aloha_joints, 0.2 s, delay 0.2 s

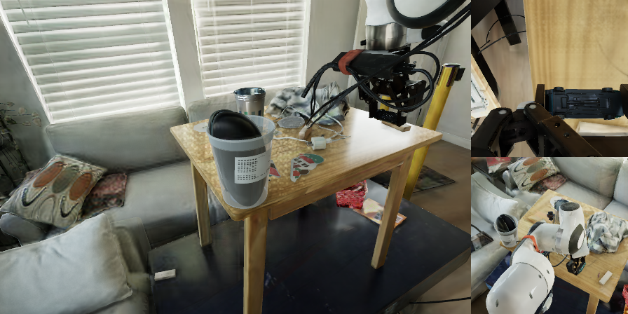R joints -25 -31 27 -144 0 112 103, 374 -23 65, -7 -22 -97, 97 -25 -2, 68. Camera 163 590 284, 70 -53 -48, -63 -78 -7
[-0.438, -0.544, 0.464, -2.520, 0.002, 1.952, 1.803, 0.78]

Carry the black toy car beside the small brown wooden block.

[-0.484, -0.455, 0.531, -2.576, -0.098, 2.092, 1.879, 0.60]
